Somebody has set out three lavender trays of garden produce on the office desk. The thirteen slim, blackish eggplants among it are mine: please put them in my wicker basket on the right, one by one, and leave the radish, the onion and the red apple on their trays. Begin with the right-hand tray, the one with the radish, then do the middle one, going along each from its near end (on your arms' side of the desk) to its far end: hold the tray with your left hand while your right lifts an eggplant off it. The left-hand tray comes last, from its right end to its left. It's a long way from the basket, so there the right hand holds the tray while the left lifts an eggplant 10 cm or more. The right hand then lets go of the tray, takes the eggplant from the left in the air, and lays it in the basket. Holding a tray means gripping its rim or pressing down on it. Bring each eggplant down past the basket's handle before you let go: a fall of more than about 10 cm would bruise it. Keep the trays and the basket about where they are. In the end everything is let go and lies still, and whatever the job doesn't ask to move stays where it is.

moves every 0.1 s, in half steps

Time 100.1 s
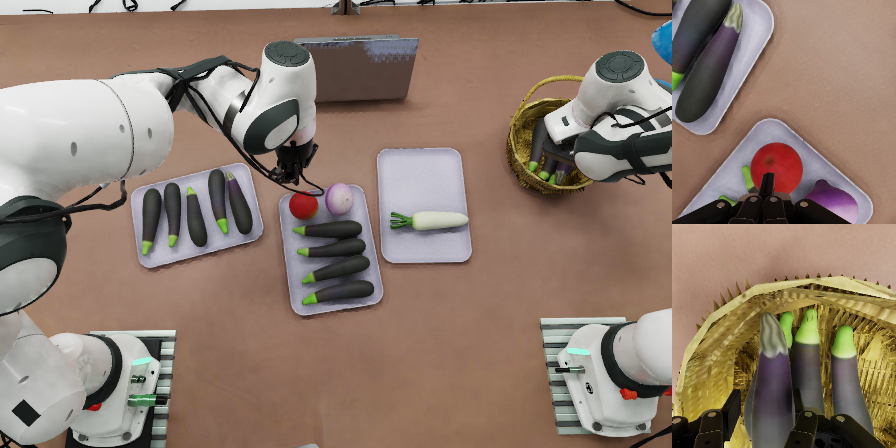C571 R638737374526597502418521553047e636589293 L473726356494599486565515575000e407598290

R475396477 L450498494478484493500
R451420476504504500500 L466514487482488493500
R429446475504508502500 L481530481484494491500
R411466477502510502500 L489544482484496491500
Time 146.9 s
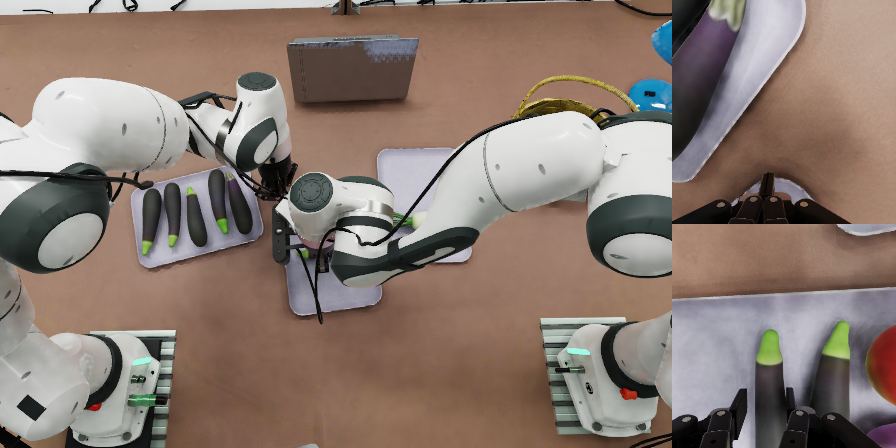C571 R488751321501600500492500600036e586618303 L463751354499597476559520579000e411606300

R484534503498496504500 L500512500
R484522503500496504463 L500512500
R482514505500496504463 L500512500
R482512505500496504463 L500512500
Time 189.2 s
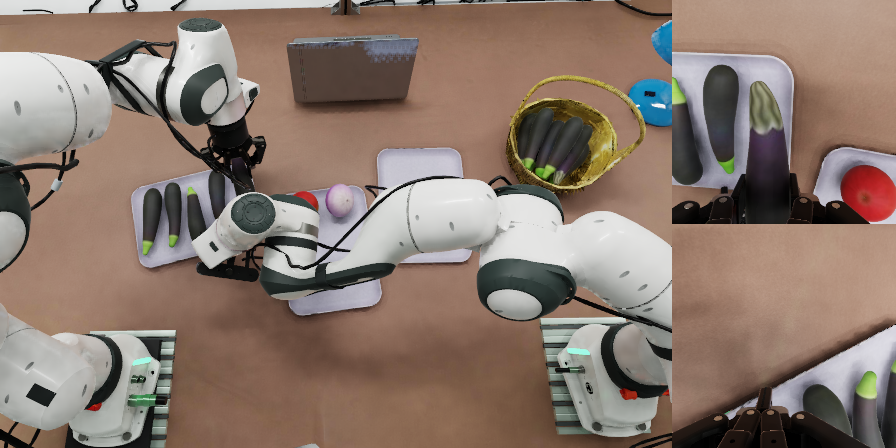C571 R430752326462592510408461504000e565656296 L445727359501595470596508527037e396596293

R508510498 L541418530500512502490
R508510498 L555436526500512502490
R508510498 L567456523500512502490
R508510498 L573476519498512504490
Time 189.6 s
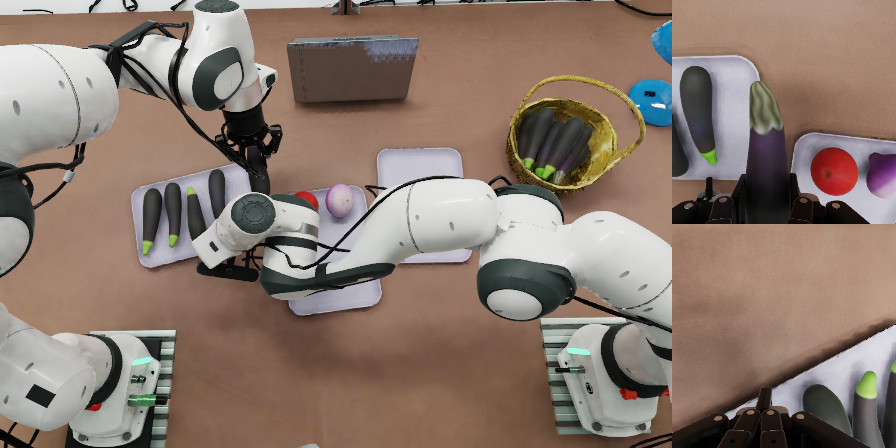C571 R430752326462592510408461504000e565656296 L455720362502596471598504521037e398597293

R508510500 L579486515498510504490
R508510500 L584488513498510504490
R508510500 L586486513498508504490
R508510500 L556480512498504506490
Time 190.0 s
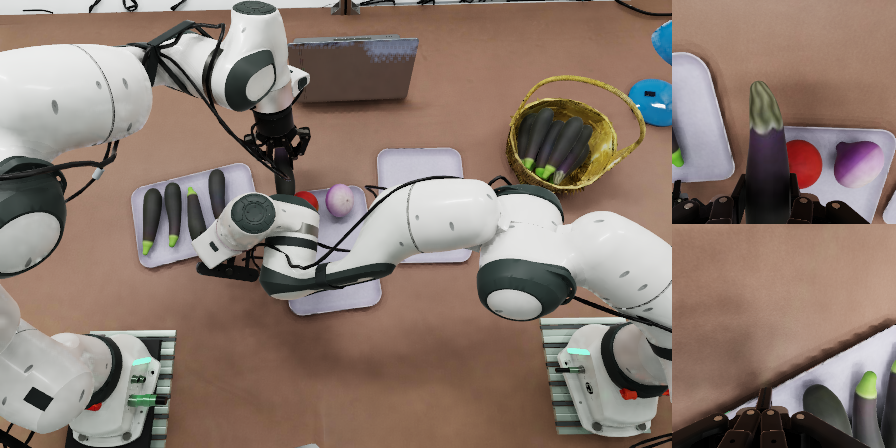C571 R430752326462592510408461504000e565656297 L469722362502596471599502514037e404601298

R506486502 L556476512498502506490
R506460506 L560474514500502506490
R506436508 L572474513500504506490
R506436506 L554474512500502506490
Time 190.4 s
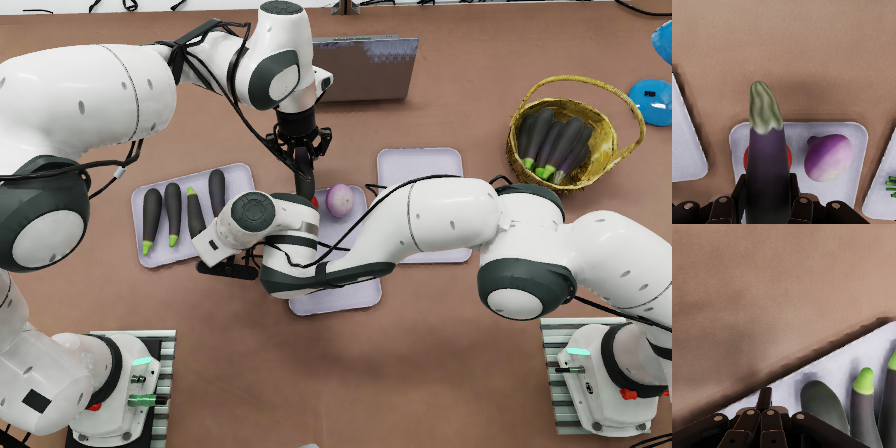C571 R429750327461592510408460504000e565655297 L481722362503595470599500511037e408604301

R528424511500498492540 L554476512500504506490
R552418512502498488540 L556478514500504506490
R571412515503498484540 L563476516500504506490
R572420511503498484540 L553476516502504508490
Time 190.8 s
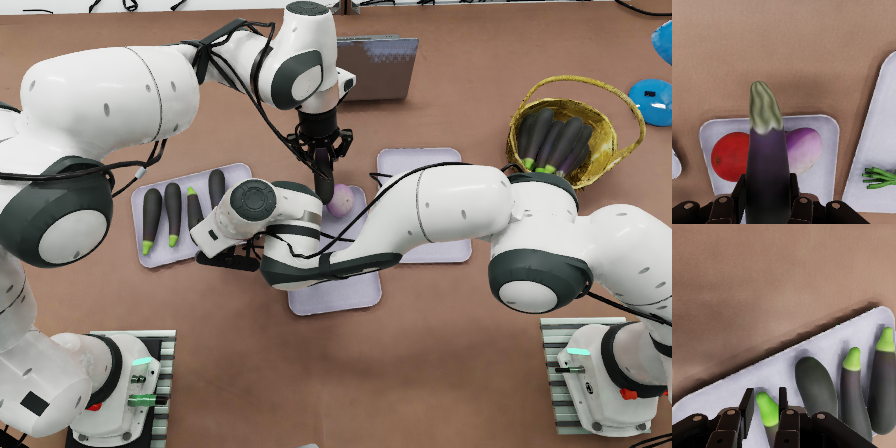C571 R433743330463592512407462504031e568648298 L491722361504595470600498507037e413609303

R584424509503498484540 L557476518502504508490
R592428507505498482540 L559476520502504508490
R600430510505498482530 L565474524504504508490
R588438505505498484517 L551474526504504510490
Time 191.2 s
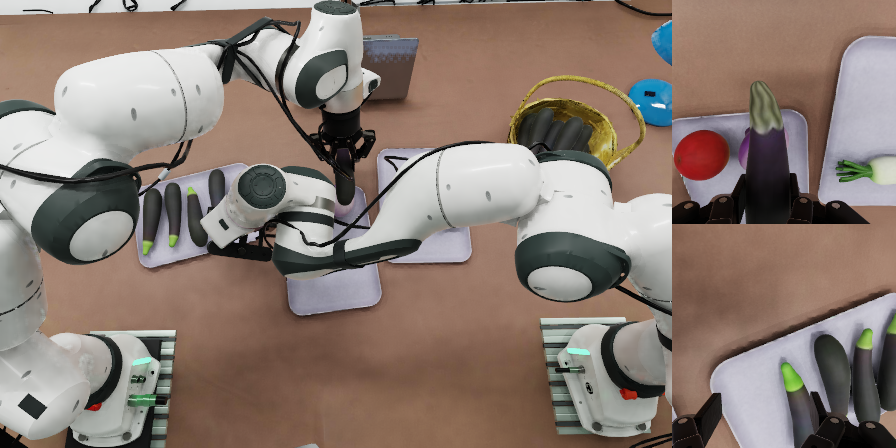C571 R442736334468594514405467503077e573636300 L503722360505595469600496504037e418614306

R592436507505498484500 L541474528504504510490
R596436508505498484500 L531472531506502510490
R602432510507498484500 L529470533506502510490
R586438505505498486500 L517470533506502510490
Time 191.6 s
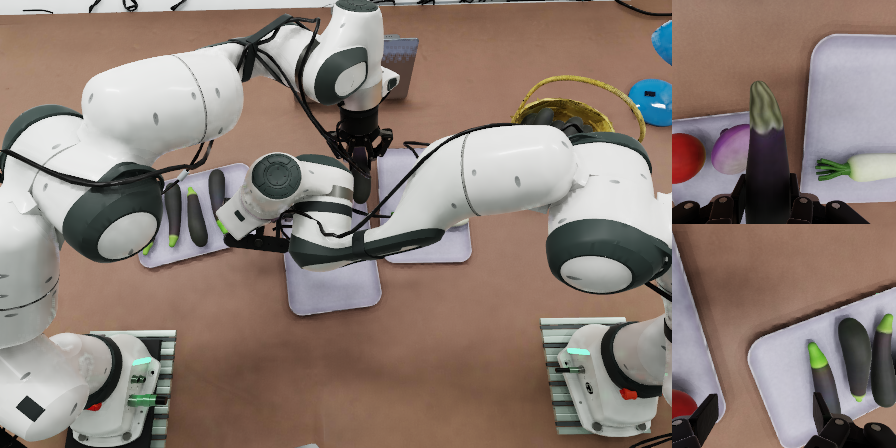C571 R453730337473595517404472502080e578626301 L511721361505595468600495501037e422620308

R588434505505498484500 L503470530506500512490
R590432505505498484500 L491470530506498512490
R596428508507498484500 L481470529506498512490
R582436505507496486500 L479470527506498512490
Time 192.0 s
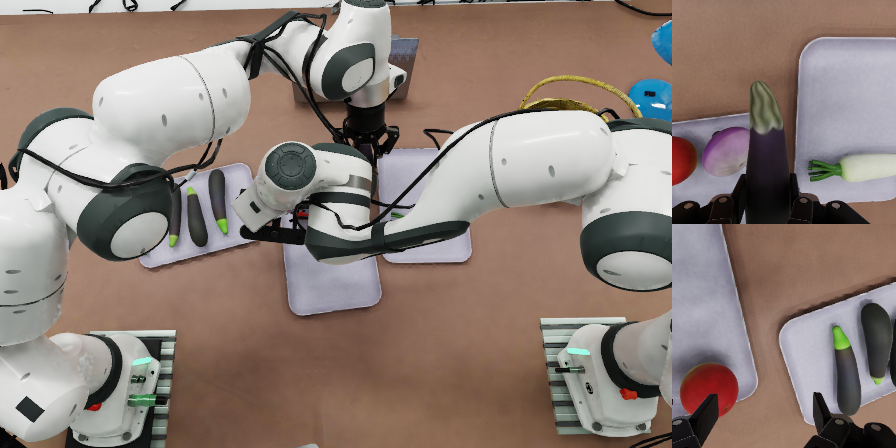C571 R464724340479596519403478503080e584617300 L514721363505595468600494500037e424623309

R586434505507496486500 L477470523506498512490
R590434507507494484500 L475472523506498512490
R596430512507494484500 L475474521508498512490
R580436507505494486500 L475474521508498512490
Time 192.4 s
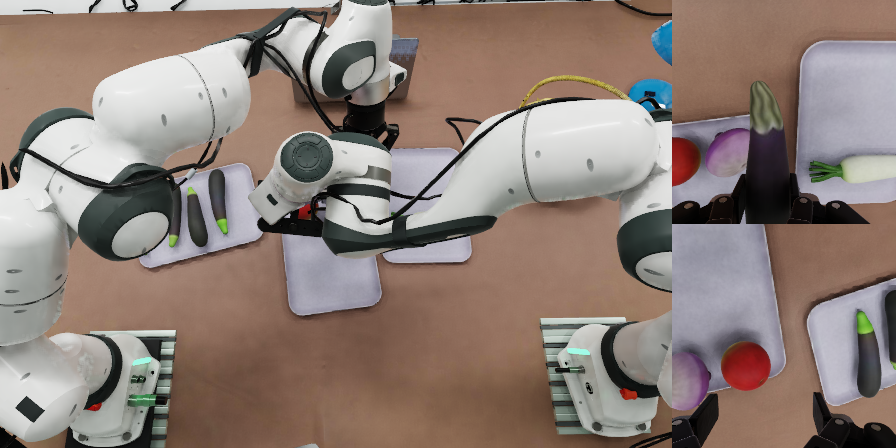C571 R475719343484596522402483502080e590610298 L513720364504595469600496500037e424623309

R582432507505494486500 L479476517506498510490
R584430507505494486500 L486482509502498508490
R592426509505494484500 L490490504
R578434505505496486500 L496498500
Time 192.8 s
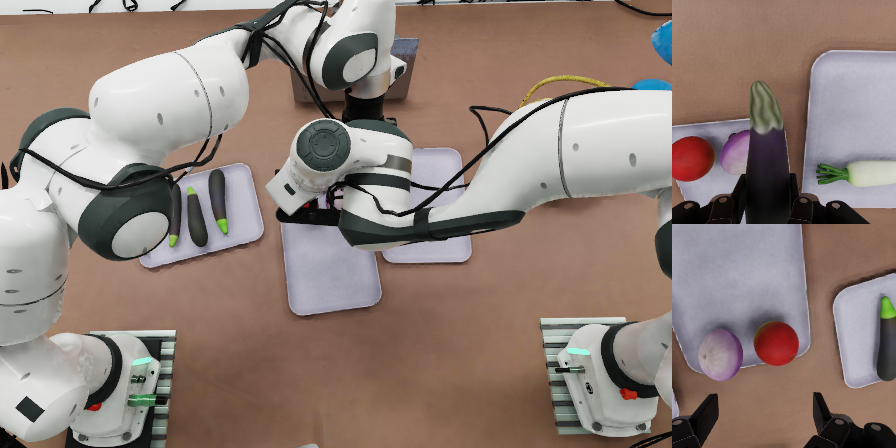C571 R485713347489596526401488501080e596604296 L511717366500596471600500501037e424623309

R584440505505496486500 L498504500
R588446505503496486500 L500504498
R598448510503496486500 L500504498
R584454507502496488500
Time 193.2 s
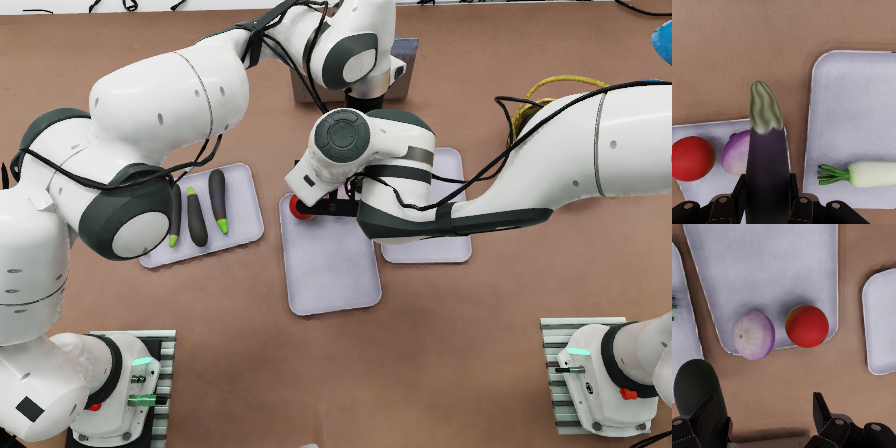C571 R496708351494596529400494501080e602599293 L511717366500596471600501501037e424623309

R588462507502496488500
R592470507503496486500
R584476505502496488500
R558496504502496490500
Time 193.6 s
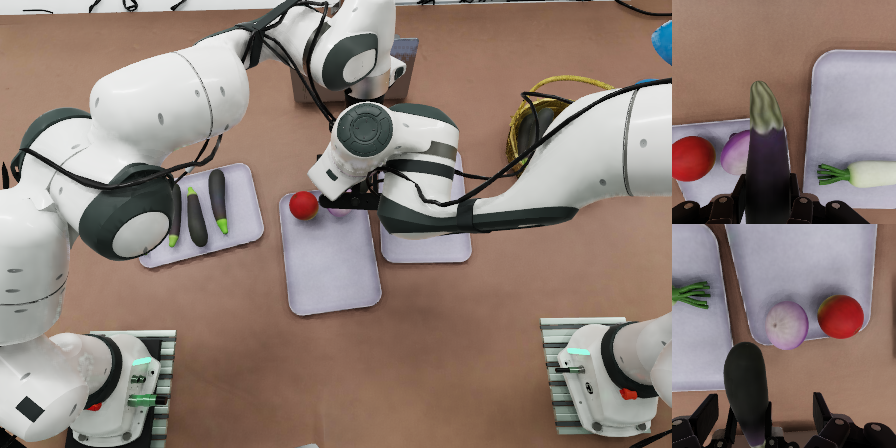C571 R507708354499595530400498502080e606596291 L511717365500596470600501501037e424623309

R532512503502494494500
R512514502502494496500
R502518504
R496518508
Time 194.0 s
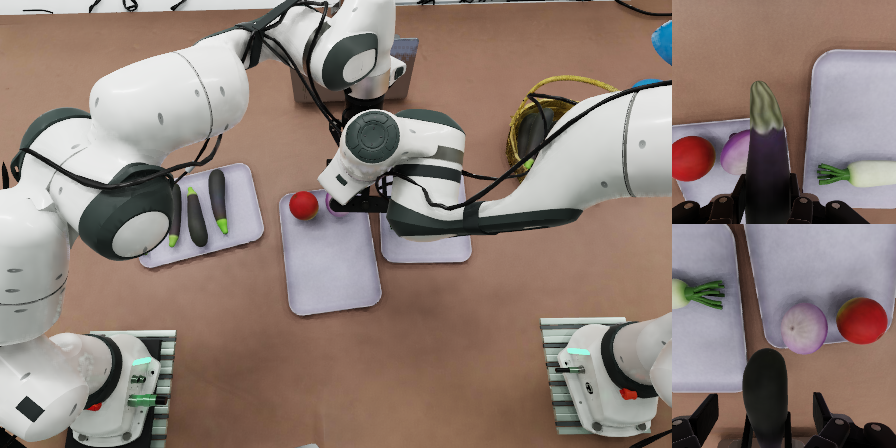C571 R511712354501595530400501500080e607595291 L511717365500596470600501501037e424623309

R492518512
R490514512
R490510510
R490506510
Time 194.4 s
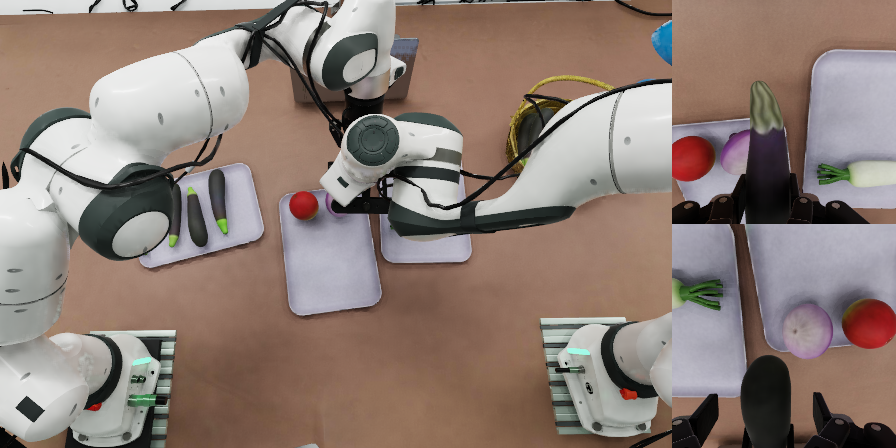C571 R512717355501595530400501499080e606597293 L511717365500596470600501501037e424623309

R490504510
R492502508
R492500508
R492498506
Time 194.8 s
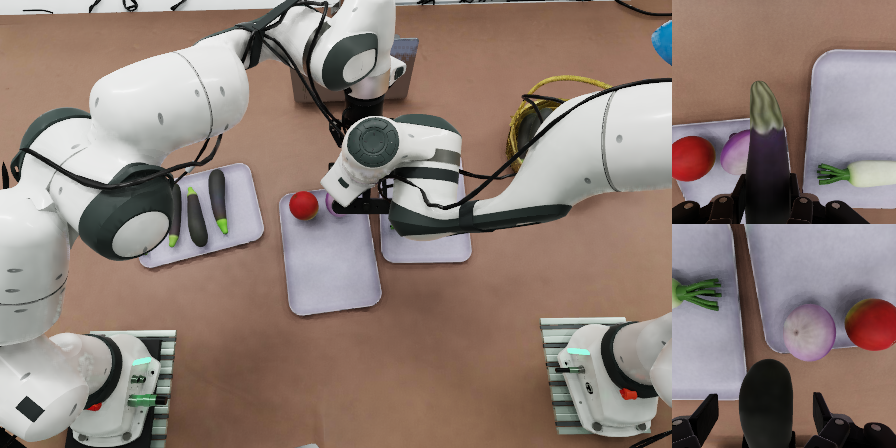C571 R512719356501595530400501499080e605598294 L511717365500596470600501501037e424623309

R492492506502500502460
R490490506502500502460
R490488504502500502460
R490486504500498502460
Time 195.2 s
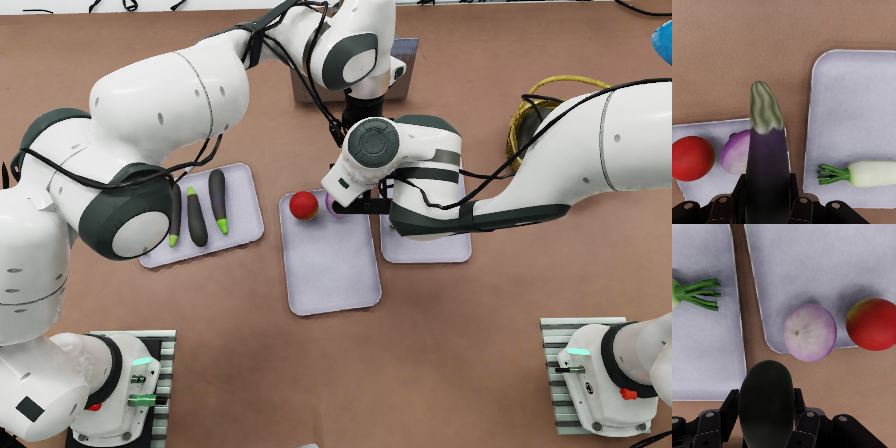C571 R512720356501595530400501500045e605598294 L511717365500596470600501501037e424623309

R490488504500498502460
R492488504500498500460
R492488504500498500460
R492488504500498500460
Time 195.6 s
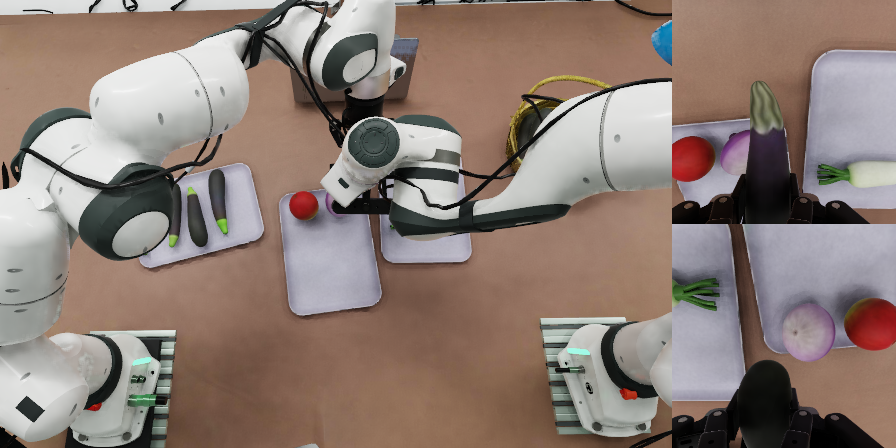C571 R512720356501595530400501500040e605598294 L511717365500596470600501501037e424623309

R494488504
R494488504
R494488504
R494490502
R494490502
R494492500 L502504496
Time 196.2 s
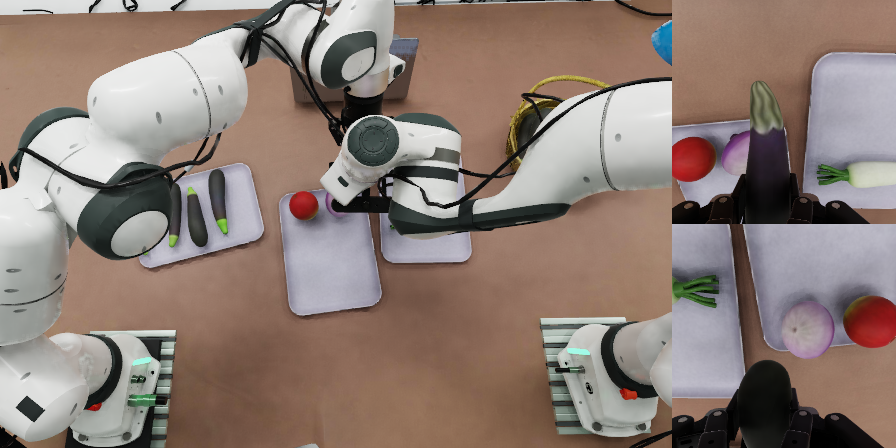C571 R511719356501595531400501499040e605598294 L511716366500596471600500502037e424623309

R496494498 L502506494
R496494498 L502506494
R496494498 L502506494
R496494498 L502506494
R496496498 L502506494
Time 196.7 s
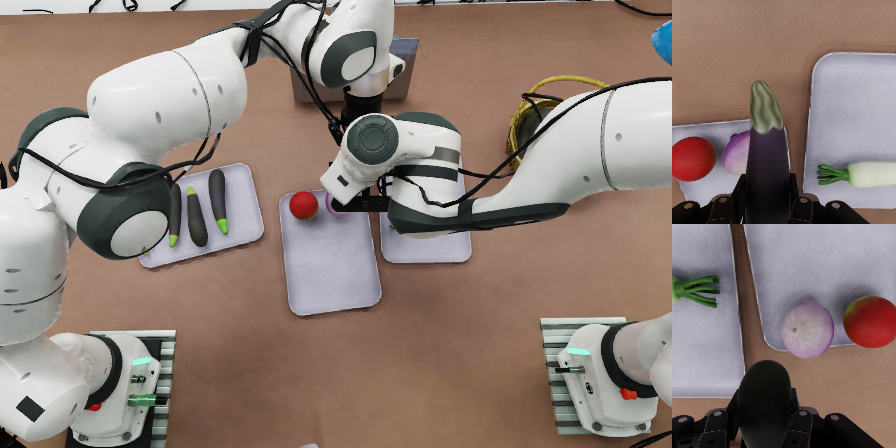C571 R511719356501595530400501499040e605598294 L511716366500596471600500501037e424623309

R496496498 L502508494
R496496498 L502508494
R496496500 L504508496
R496498500 L504508496
L504508496
L504508496
L498506490500500498531
L491506486500500498531
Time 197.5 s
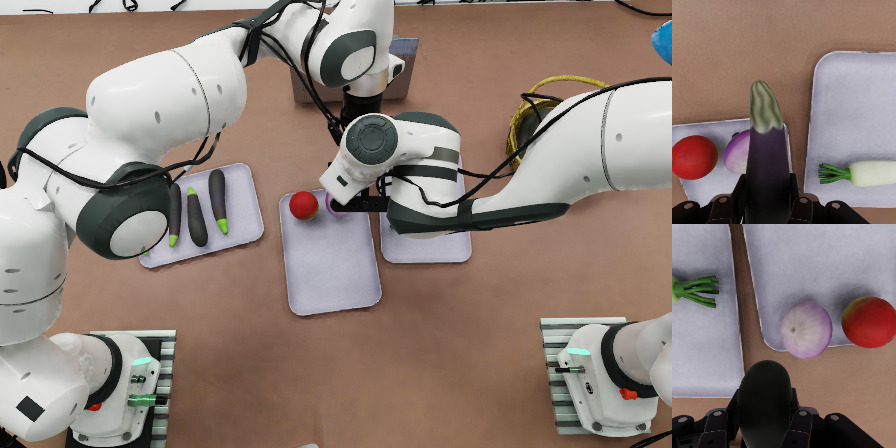C571 R510718356500595530400501498040e605598294 L510716366500595470600501501041e423623309

L488476492500500498531
R506504500 L488446500502500498523
R520518495 L490418512502500498509
R526524491498504496490 L493398526
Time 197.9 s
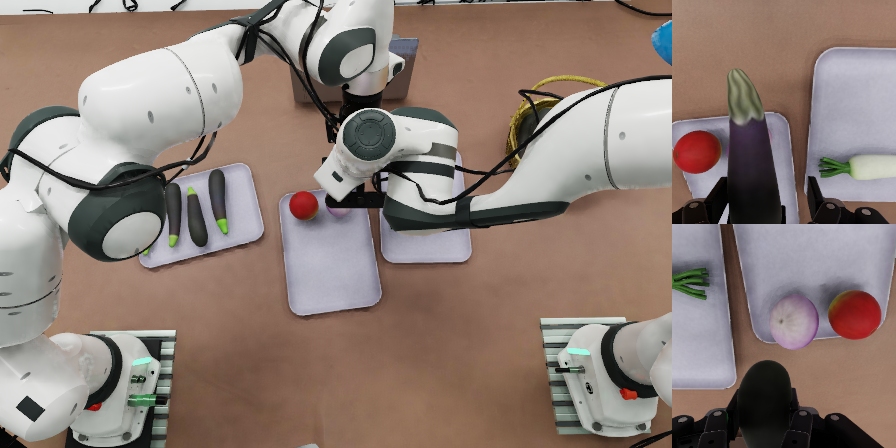C571 R508715357498595531400499497040e605598294 L509711365500596471600501501068e423621308

R526522493498504496490 L499392538
R522516497 L508398546
R548510504498510496490 L490436550500498500488
R578506507496514494490 L470474551500496500488
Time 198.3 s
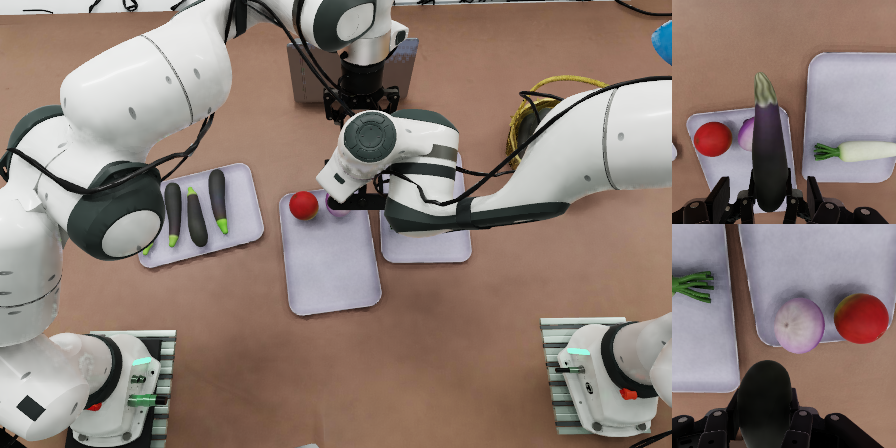C571 R510716357500595531400500498040e605597294 L509697369500596471600500501061e422621309

R580506505496514494490 L466502543500496500489
R596500504496516492490 L451518528
R606498498496516492490 L443522514
R618496496494518490490 L436524504502500500500
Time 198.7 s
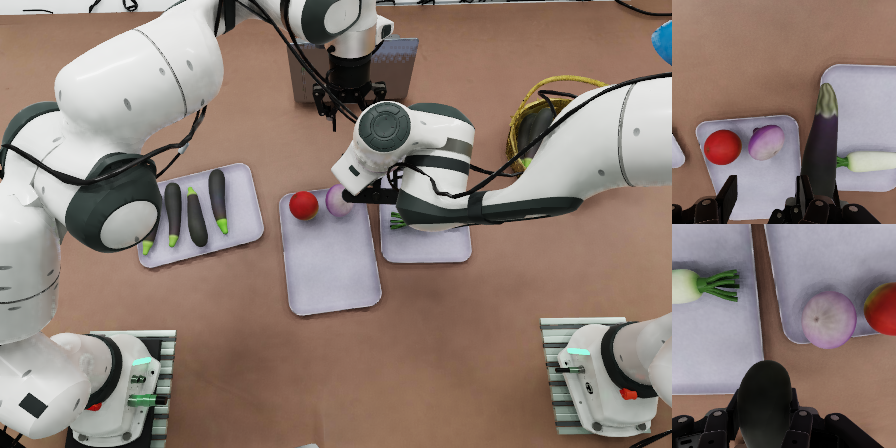C571 R518717359504596529400503504040e608596293 L504700373500595470600500502055e420621311

R596496494496512492490 L446512500
R600496494496512492490 L440506496
R604498492496514492490 L434506493504498498500
R616500494494516490490 L426510495
